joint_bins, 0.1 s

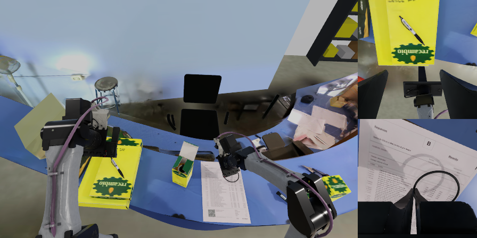R joints 27 106 73 -37 1 6, 337 -139 42, 30 14 -94, 35 -94 -3, 3. L joints 10 85 110 -87 5 9, 272 350 303, 47 0 -88, 0 -100 -1, 87. Camera -63 73 885, 66 2 -75, 4 -100 1

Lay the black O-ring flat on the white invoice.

128 129 127 130 128 128 0 128 128 128 128 128 128 255
